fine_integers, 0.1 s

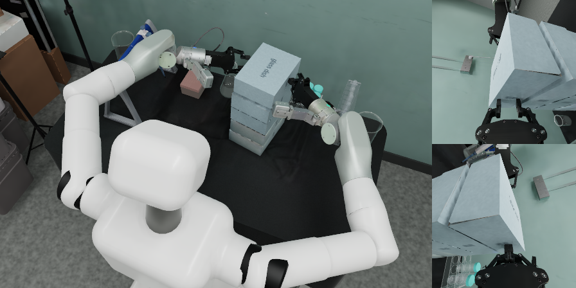R 630 -94 314, 65 74 -19, 32 -4 95, 0. L 648 73 308, 44 -88 -19, -30 5 -95, 31. Camera -250 -233 1255, 50 23 -83, 42 -91 0
62980,-9428,31387,10553,19518,17889,0,64773,7337,30845,-8110,21767,-19046,3104

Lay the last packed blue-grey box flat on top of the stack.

62409,-8159,31448,10266,19588,18209,0,64180,6301,30612,-7924,21918,-19303,3122
